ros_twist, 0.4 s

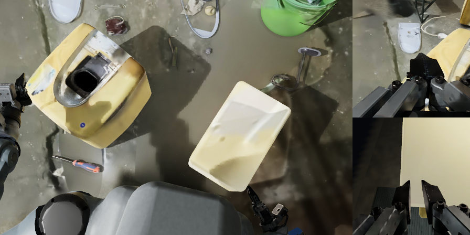R 163 -227 263, 73 66 18, 14 12 -98, 15. L 337 568 433, 88 24 -42, 26 -97 0, 0. Camera 104 17 1443, 20 5 -98, 23 -97 0

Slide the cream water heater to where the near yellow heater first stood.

right_twist: {linear: {x: -0.003, y: 0.025, z: -0.001}, angular: {x: 0.02, y: -0.04, z: 0.03}}
right_gripper: {position: 0.016}
left_twist: {linear: {x: 0.000, y: 0.000, z: 0.000}, angular: {x: 0.00, y: 0.00, z: 0.00}}
left_gripper: {position: 0.000}
